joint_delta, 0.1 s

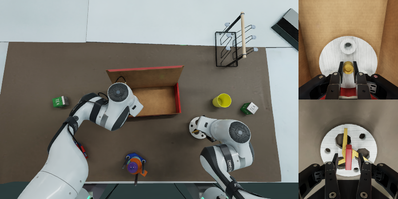R joints 16 -7 -3 -148 -1 142 -99, 426 -304 38, -1 0 -100, 91 42 -1, 43. L joints -42 23 10 -107 -4 131 60, 556 106 34, 0 0 -100, -100 -7 0, 23. Camera 458 11 882, 15 -2 -99, 1 -100 2

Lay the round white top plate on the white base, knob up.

R500496499497501502497497 L505492500489496504509478
